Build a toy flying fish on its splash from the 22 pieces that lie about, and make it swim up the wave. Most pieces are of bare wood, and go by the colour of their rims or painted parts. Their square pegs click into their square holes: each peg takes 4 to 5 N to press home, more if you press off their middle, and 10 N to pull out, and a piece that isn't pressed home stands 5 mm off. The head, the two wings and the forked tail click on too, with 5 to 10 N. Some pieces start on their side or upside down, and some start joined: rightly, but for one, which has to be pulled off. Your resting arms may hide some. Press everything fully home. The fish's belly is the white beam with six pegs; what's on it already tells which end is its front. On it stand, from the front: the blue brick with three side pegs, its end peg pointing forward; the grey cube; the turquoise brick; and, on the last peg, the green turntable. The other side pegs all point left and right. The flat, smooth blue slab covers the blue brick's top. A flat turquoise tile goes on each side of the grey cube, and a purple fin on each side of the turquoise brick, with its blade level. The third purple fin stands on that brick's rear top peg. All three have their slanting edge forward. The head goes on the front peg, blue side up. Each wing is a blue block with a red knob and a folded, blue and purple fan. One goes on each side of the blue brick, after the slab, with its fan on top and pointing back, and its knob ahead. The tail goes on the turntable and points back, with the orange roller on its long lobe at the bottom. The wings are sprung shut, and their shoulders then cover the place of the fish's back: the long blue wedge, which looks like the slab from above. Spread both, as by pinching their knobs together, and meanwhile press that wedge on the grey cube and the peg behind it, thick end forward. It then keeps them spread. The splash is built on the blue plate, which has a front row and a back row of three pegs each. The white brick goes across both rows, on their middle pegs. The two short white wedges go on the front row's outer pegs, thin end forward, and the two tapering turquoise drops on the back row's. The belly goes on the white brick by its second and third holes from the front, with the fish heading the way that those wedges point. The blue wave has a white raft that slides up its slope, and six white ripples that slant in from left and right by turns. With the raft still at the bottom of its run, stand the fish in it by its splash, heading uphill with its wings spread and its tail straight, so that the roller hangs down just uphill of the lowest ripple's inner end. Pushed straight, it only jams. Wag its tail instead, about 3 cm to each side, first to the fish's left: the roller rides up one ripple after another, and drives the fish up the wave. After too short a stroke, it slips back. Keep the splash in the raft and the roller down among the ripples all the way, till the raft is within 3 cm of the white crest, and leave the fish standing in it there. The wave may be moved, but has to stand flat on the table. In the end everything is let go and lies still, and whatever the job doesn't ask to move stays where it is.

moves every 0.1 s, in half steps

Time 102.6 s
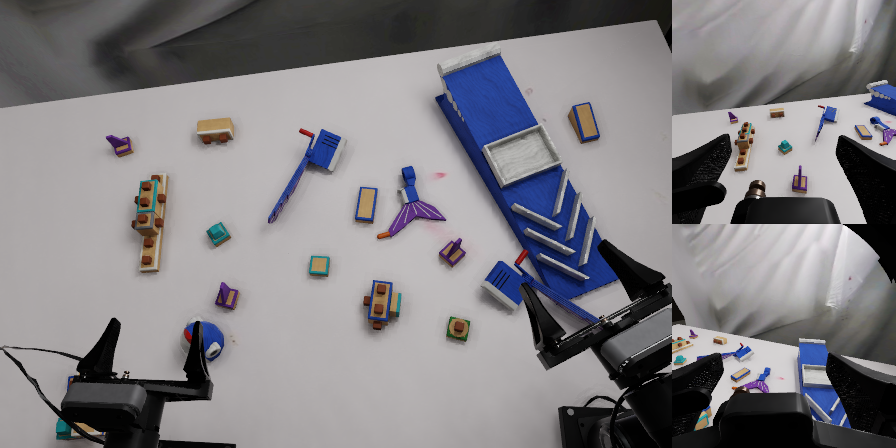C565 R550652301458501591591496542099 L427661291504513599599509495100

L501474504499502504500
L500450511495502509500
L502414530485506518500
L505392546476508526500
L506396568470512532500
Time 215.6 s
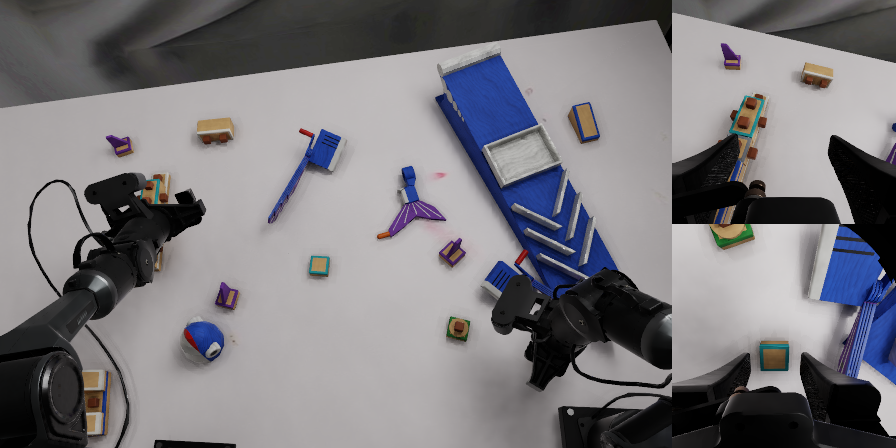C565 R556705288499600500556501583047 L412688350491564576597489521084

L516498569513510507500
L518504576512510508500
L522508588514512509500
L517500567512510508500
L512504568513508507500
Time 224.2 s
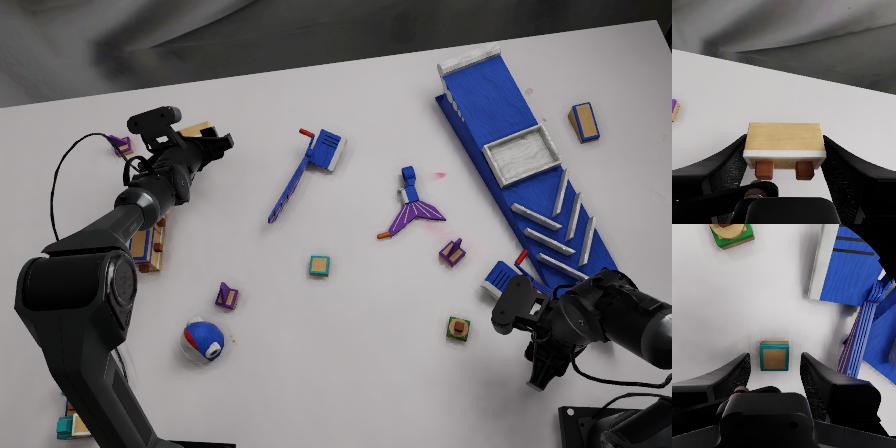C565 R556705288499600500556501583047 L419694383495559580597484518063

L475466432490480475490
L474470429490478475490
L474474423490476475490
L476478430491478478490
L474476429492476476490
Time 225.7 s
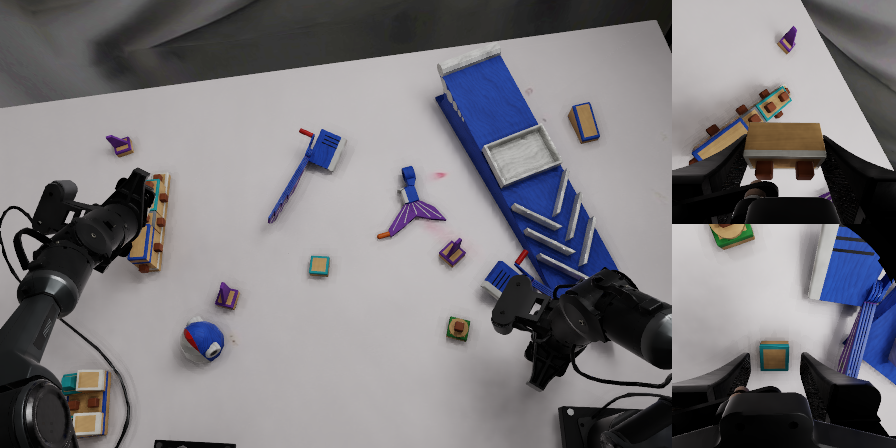C565 R556705288499600500556501583047 L403680342491575566552447567063

L470486422496462469490
L481490447497474478490
L483492452498476480490
L482494454500476481490
L485494452500476481490
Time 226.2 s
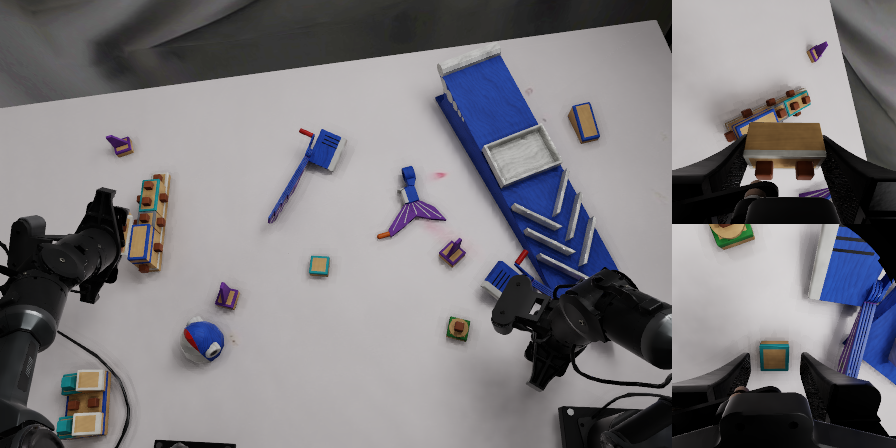C565 R556705288499600500556501583047 L399678331490577563530442576063

L489496464501482485490
L493496472500484487490
L492498474500486489490
L493498472500486489490
L492498474499486491490
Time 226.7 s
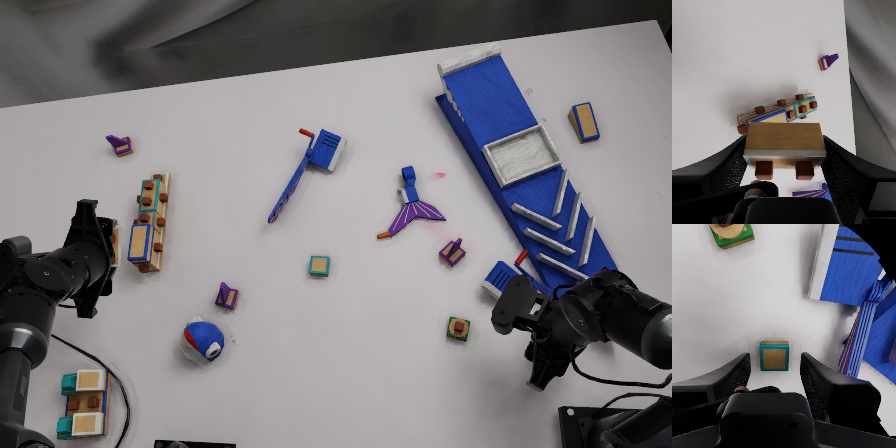C565 R556705288499600500556501583047 L397677326489578562518440578063

L494498475501488492490
L493498476501488492490
L493498476500488494490
L496500482500490494490
L498500487499494496490
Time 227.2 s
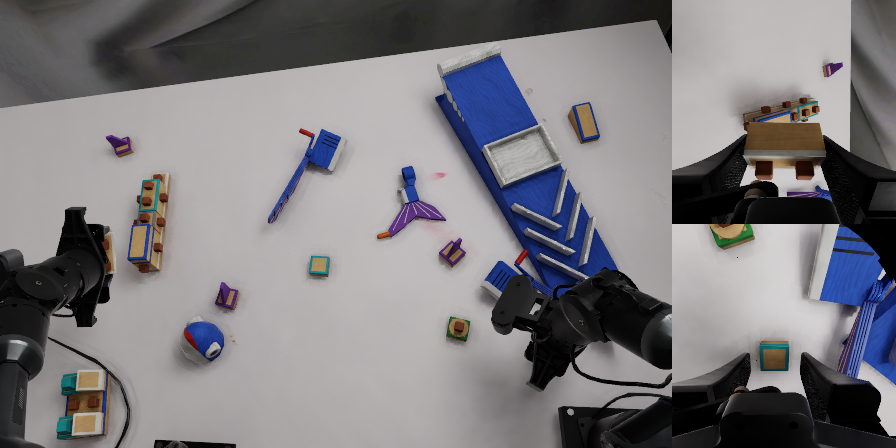C565 R556705288499600500556501583047 L395676323488578561509439579063

L500502489
L501500492
L501500492
L500500494
L500500494
L500500494
L500500494
L500500494
L500500494
L500500494
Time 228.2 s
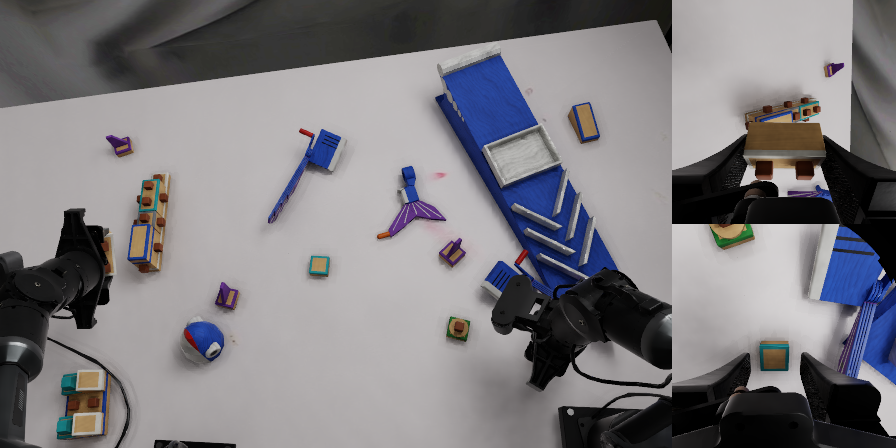C565 R556705288499600500556501583047 L396676323489578561508440579063

L499500496
hold
hold
L492500476499486491490
L484498454500472481490
L479498440500462475490
